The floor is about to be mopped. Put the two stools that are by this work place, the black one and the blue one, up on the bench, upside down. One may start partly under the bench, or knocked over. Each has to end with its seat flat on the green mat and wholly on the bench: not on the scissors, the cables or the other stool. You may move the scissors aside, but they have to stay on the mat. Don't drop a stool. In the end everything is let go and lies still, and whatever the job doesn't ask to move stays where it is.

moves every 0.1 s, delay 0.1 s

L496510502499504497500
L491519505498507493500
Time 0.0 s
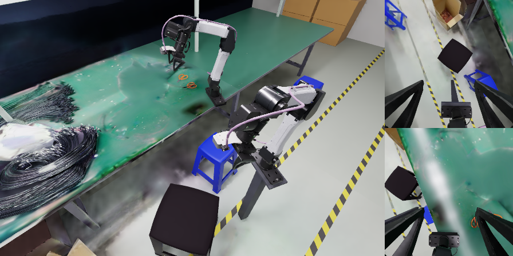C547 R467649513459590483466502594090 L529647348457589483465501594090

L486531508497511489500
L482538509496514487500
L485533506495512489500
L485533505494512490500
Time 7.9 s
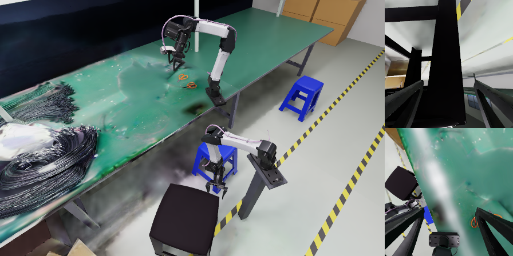C547 R467649513459590483466502594090 L533814383484571431595493471090

L493529501508499501500
L492524504508500501500
L491517506507501501500
L490513506506500502500
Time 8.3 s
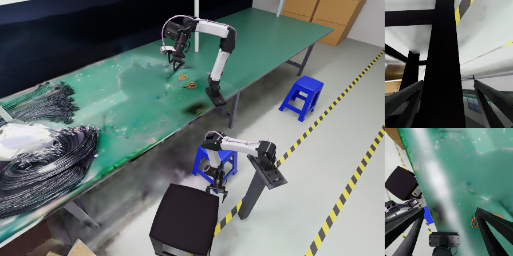C547 R467649513459590483466502594090 L533821381486573433596493471090

L491512504505500502500
L492512501504500502500
L493513500504500502500
L493513499504500502500
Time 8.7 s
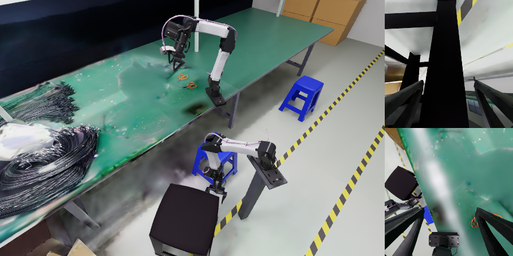C547 R467649513459590483466502594090 L533824380486574434596493472090

L491512500504500502500
L491512500503500502500
L491512499503500502500
L491512499503501503500
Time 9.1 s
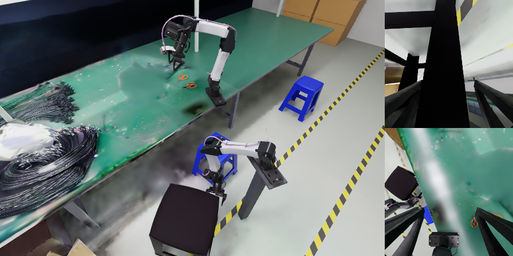C547 R467649513459590483466502594090 L532827378486574434596493472090

L491511498503501503500
L490511498503501503500
L490510498502500503500
L489510498502500503500
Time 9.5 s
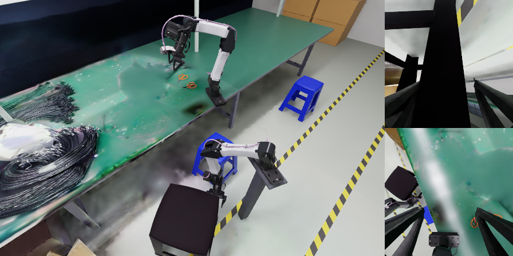C547 R467649513459590483466502594090 L532829376487575435596493472090

L490509499502501503500
L490507499502501503500
L490505501502501503500
L490503503502501504500
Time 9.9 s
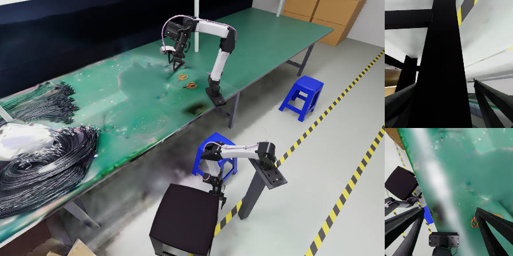C547 R467649513459590483466502594090 L532831374487575435596492472090

L490503504502501504500
L490502504502500504500
L491502504501500504460
L493502503501500503460
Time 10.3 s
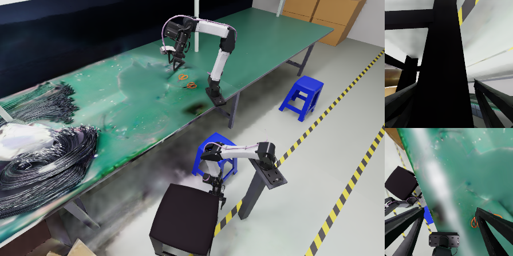C547 R467649513459590483466502594090 L530832375485575436596495471071

L498501501501500501460
L498501501501500501460
L498501501501500501460
R500501499 L495495502
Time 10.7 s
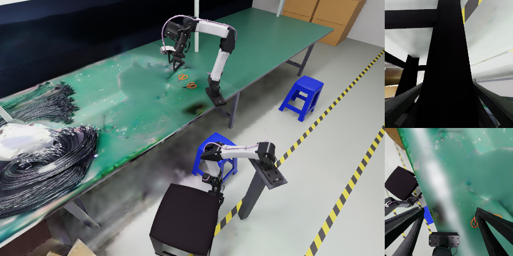C547 R467649513459590483466502594090 L530832375485575436596494471071

R500501497499500500500 L493488502502499500490
R499504492497500499500 L485479503505498499490
R498507486495500498500 L475470504508496498490
R497510480493500497500 L465463505511495497490
R496511476491500497500 L460460505512495497490
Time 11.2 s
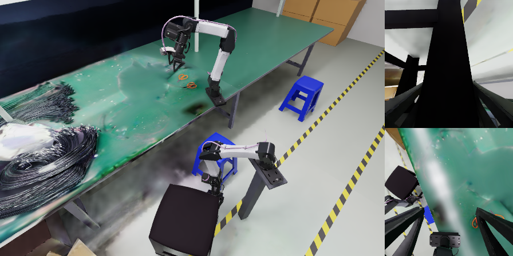C547 R468650510460590481465505594090 L528826374489580440596494474071

R495509479492500498500 L464467505509497498490
R495508479492500498500 L465469505509498498490
R494507479492501498500 L468472505508499499490
R495507480492501498500 L468472505508499499490
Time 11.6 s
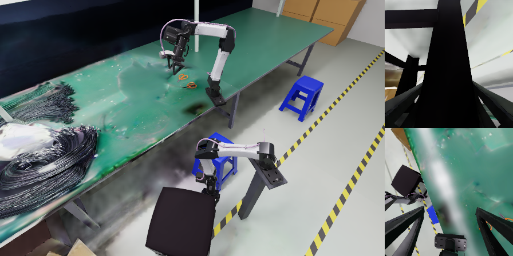C547 R467653505463590475465511593090 L522819374495585447598494480071

R495507482493501498500 L468473505508499500490
R496505485494501498500 L471476506507500500490
R496505486494500499500 L474478506506501500490
R497505486494500499500 L475479507506501501490
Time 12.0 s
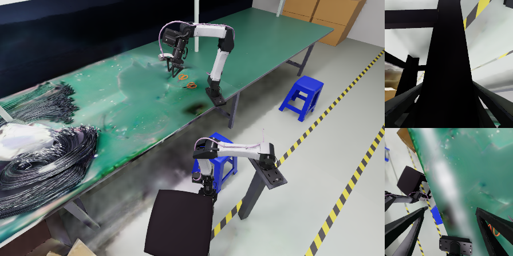C547 R466655501464589471466516593090 L519815373498588452598493484071

R498505487495500499500 L476479507506502501490
R498504486495500499500 L475479507506502501490
R497504487495500499500 L474479507506502501490
R497505487495500498500 L475479507505502501490
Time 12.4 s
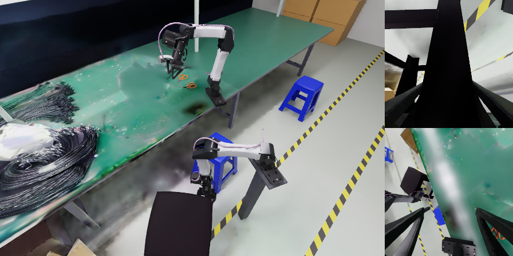C547 R466656498465588469466519592090 L517812373500590456599494487071

R497504490496500498500 L477481508504503501490
R498503492497500499500 L479483508503504501490
R499502494 L480484507502504501490
R499501495 L481485508502504501490
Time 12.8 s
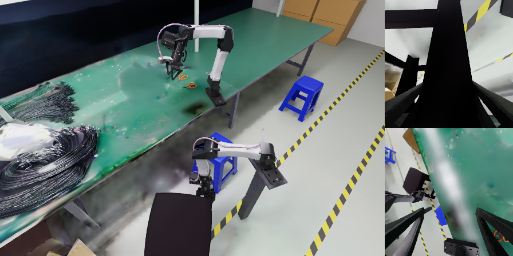C547 R466657497466588467466521592090 L517812373500590457599494488071

R499501496 L481485508502504501490
R499501496 L481485507502504501490
R500501496 L482486507502504501490
R500501497 L484490506502504502490
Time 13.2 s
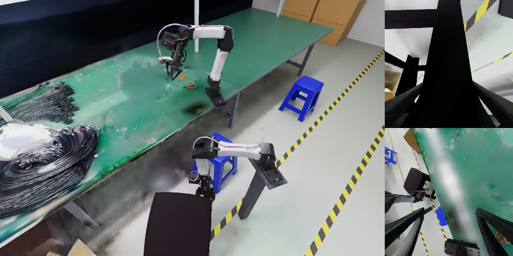C547 R466657496466588466466522592090 L516809373502591458599492487071

L486495505501503503490
L488498503500502504490
L490499502500500504490
L491500501500500504490
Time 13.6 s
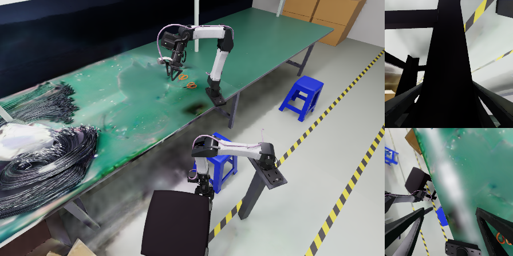C547 R466657496466587465466523591090 L515808374502591459598491484071

L491500501500499504490
L492500501500499503490
L493500500500499503490
L493499500
L495499499
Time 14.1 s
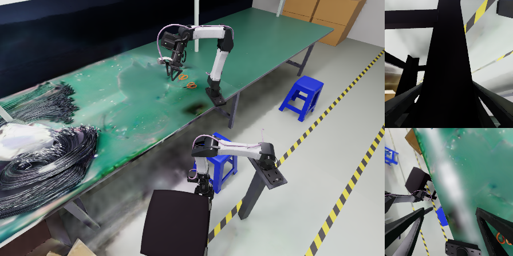C547 R466657496466588465466523591090 L514808375501592460598492484071

L496499498
L496499498
L497499498
L497499498
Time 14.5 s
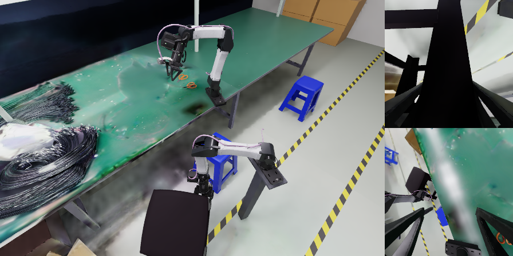C547 R466657496466588465466523591090 L513808375500592460598493483071

L498499498
L499499497
L499499497
L499499498
L499499498
L499499498
L499499498
L500499498
L500499498
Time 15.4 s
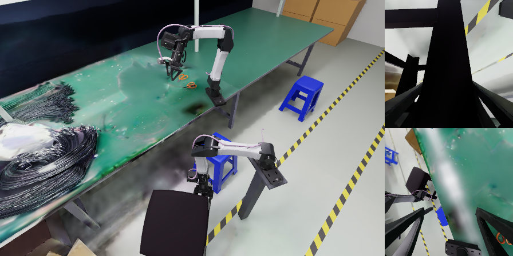C547 R466657496466588465466523591090 L513808375500592460599494484071

L500499498
R499504490496500498500 L498490496502497499490
R498509479493500497500 L496482495505494498490
R497514466489499495500 L493470494511491497490
R496515458486500495500 L493463492516488496490
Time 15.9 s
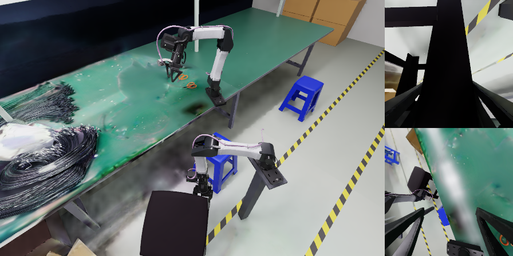C547 R466660491470587462466527590090 L511804375501593464599494487071

R494509465487501496500 L497470494515490496490
R494506465486501497500 L500472495518491496490
R493505464485502497500 L502473497522493497490
R495508460485501496500 L506470493526493497490
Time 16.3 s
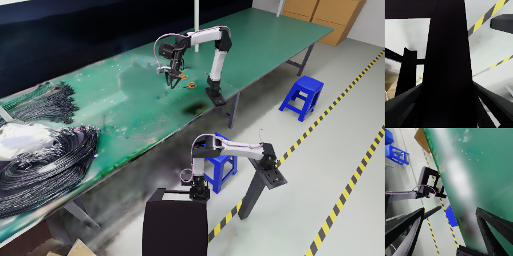C547 R466665481475584452468539586090 L508794370506597478600493498071

R495509458484501495500 L508468488529493497490
R494508457484501496500 L512465488527493498490
R494506457483501496500 L515462491525493499490
R495503463485501497500 L511464499521495500490
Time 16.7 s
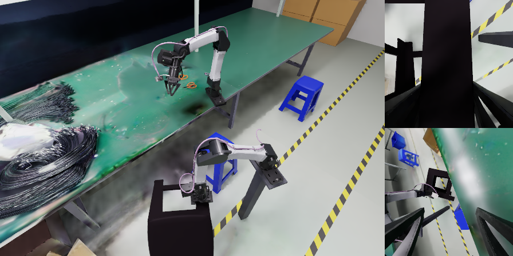C547 R466671469480579442471552581090 L514785363512599502599487508071

R495502465486501497500 L504459503517496502490
R495501466486501497500 L497455505514496505490
R496502466486500497500 L493451507513495507490
R496503467486500497500 L493448509513495508490
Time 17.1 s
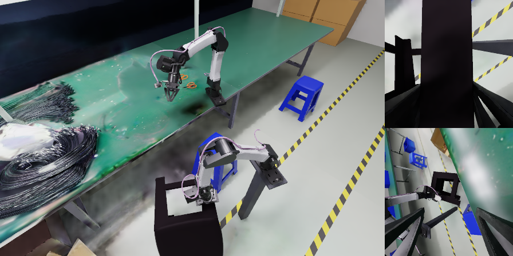C547 R466674460484573434475562575090 L519773362516598512598483512071

R497502467487500497500 L495449510513495507490
R497500468487500497500 L499452513513495506490
R497500467486500497500 L503452516516494504490
R498501467486500497500 L507452518518492504490
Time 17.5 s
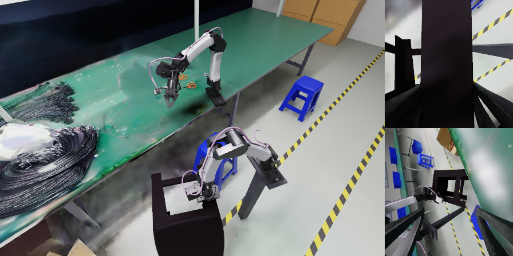C547 R466677451487567427479570568090 L519759361511598515598486516071

R498502467486500497500 L509453519520491504490
R498501466486499497500 L509451521522490506490
R498499466485499497500 L506450523524490507490
R498498467485499497500 L504450524524490508490
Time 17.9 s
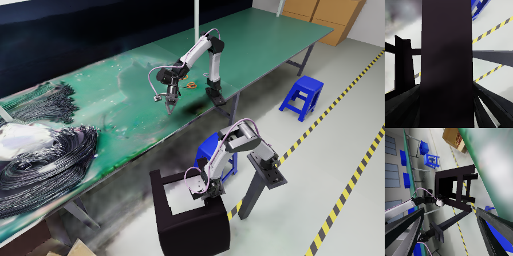C547 R467681442491560421483578561090 L524746362509596525596485524071

R500498467485499497500 L501449527526490510490
R500498467485499497500 L500447530527490512490
R500497469486499497500 L499449532528491513490
R500497469486499497500 L499447535529491514490
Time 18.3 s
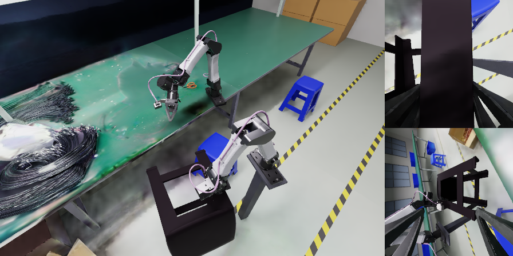C547 R468684434495552415488584552090 L527733364502593536594485532071

R501496469485499497500 L497446537531490515490
R501495473486499498500 L495450536530491515490
R502496474486499497500 L494446536531490517490
R502495473486500498500 L494443536532490518490
